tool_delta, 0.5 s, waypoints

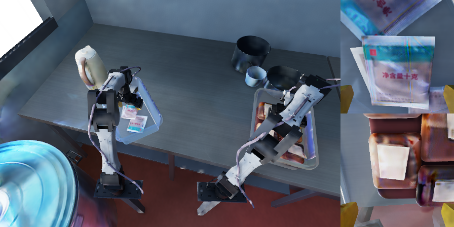R 466 692 412, 5 100 4, 95 -3 -32, 83. L -237 836 610, -1 100 1, 98 1 -20, 92. Camera 890, -1 83 56, 100 1 0

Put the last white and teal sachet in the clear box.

R500500499500499500501 L501499374501511501501
